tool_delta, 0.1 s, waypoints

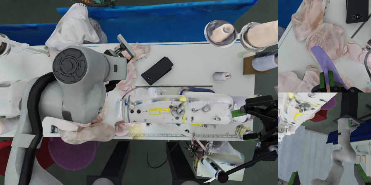R 262 493 -129, -77 52 -35, 52 22 -82, 88. L -151 645 58, 0 100 7, 69 5 -72, 8. Camera 909, -6 100 -6, 100 6 0

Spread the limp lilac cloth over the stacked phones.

R500501500500500500500 L542522518503502492492
